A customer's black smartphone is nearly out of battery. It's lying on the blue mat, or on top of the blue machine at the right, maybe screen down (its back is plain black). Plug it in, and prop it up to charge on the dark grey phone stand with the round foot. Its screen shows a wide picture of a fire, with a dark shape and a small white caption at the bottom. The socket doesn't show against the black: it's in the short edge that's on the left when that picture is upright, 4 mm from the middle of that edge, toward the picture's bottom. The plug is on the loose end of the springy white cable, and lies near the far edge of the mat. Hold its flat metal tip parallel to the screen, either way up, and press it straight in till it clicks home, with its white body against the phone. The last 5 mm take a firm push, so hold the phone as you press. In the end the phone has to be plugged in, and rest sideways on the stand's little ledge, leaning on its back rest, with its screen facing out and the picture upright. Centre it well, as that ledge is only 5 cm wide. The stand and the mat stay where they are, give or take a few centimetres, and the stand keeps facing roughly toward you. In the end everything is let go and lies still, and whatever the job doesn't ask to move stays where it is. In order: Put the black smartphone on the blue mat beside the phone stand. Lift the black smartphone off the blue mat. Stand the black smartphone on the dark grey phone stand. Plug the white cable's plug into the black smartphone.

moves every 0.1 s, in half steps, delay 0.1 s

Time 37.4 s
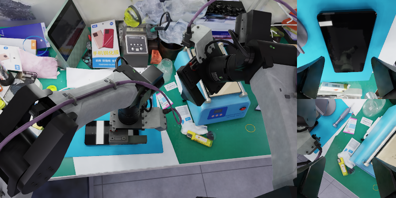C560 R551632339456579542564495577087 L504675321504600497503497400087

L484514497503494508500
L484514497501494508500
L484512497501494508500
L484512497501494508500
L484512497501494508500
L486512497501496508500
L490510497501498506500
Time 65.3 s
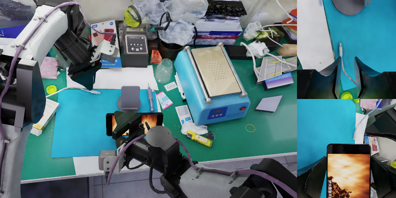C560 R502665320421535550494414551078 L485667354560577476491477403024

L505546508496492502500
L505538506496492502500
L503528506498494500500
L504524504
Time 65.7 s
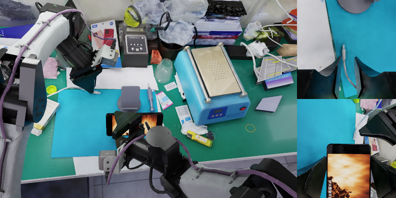C560 R502665320421535550494414551078 L485673355560576476493475403024

L504520502
L502522500
L502522500
L502520498
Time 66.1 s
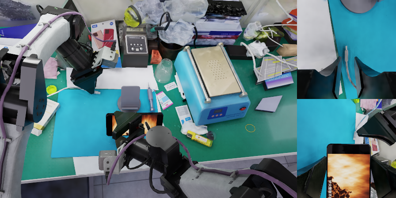C560 R502665320421535550494414551078 L485674356560576477493476403024

L502520498
L502522498
L502520498
L502514498
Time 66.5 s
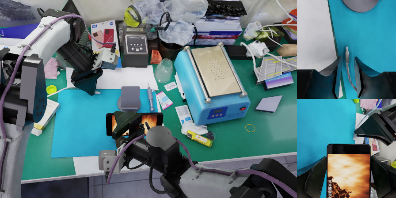C560 R502665320421535550494414551078 L485677356560576477493476403024

L502510498
L502510500
L502510498
L502510498
L502510498
L502510498
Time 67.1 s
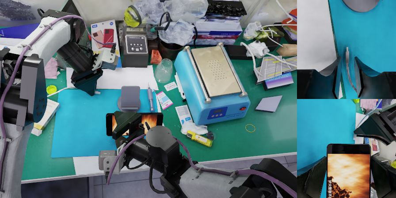C560 R502665320421535550494414551078 L485677356560576477494476403024

L500510498
L500510498
L500510498
L500508498
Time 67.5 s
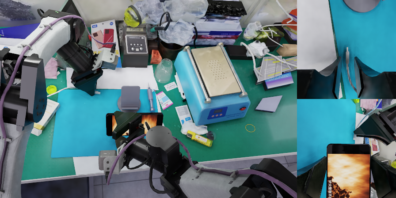C560 R502665320421535550494414551078 L485677356561576477494475403023

L500508498
L500508498498502502477
L500508498498502502477
L501506490494502501490
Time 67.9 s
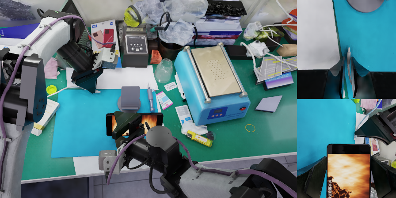C560 R502665320421535550494414551078 L485678357561576479495478403008

L499504484492502503500
L499504484492502503500
L499504484492502503500
L499504484492502503496
L499504484492502503496
L499504484492502503496
L499504484492502503496
L499504484492502503496
L499504484492502503496
L499504484492502503496
L499504484492502503496
L494482473488500503496
L489460463486498503496
L485452435478496502496
L484444406472494502496
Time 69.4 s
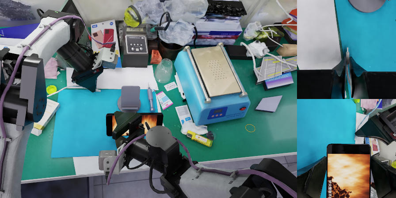C560 R502665320421535549494414551078 L485678358562576480495478403005

L481440388468492503496
L484432386469490505496
L485426396476490504496
L488420409482490502496
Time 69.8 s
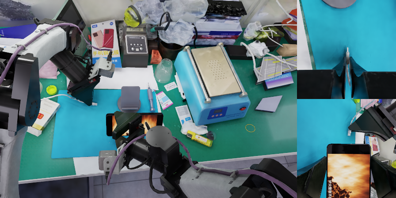C560 R502665320421535549494414551078 L484677345562573471498465406005

L493416419488490501496
L496420427490490499496
L497428436490490499496
L498436448494492499496
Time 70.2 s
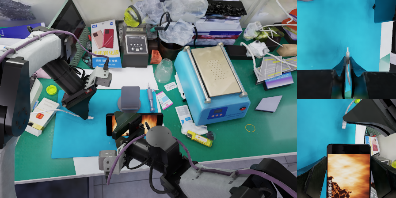C560 R502665320421535549494414551078 L482673330562570465503453412005

L505442460496494500496
L511446469
L514448477502496498496
L514450479
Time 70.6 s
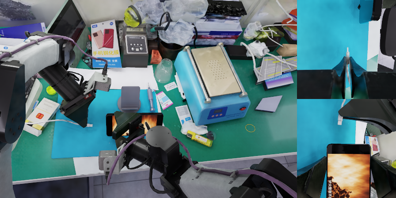C560 R502665320421535549494414551078 L483671323563568462506447415005

L511452485506498499496
L511452487506498499496
L513452487508498499496
L511454489508498499496
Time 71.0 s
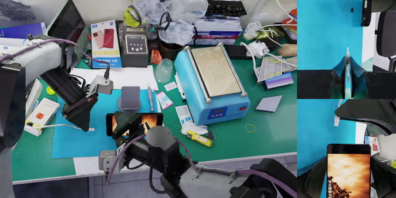C560 R502665320421535549494414551078 L485671320563567461507445417005

L506454495508498499496
L504454500510498499496
L502456502510500499496
L502456502510500499496
